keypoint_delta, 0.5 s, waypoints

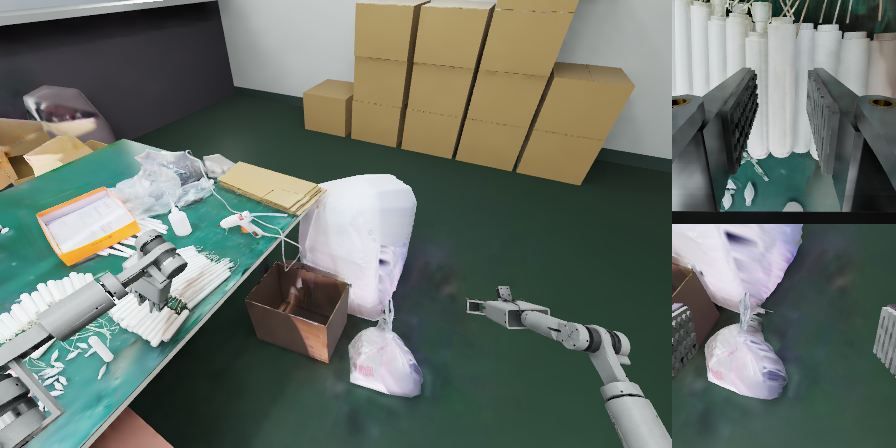R 411 730 555, -4 67 74, 100 2 3, 81. L -492 694 517, -42 88 21, 83 47 -31, 26. Base. Camera 755, 0 63 77, 100 0 0

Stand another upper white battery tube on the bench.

L502506508501502492494498496 B500500500
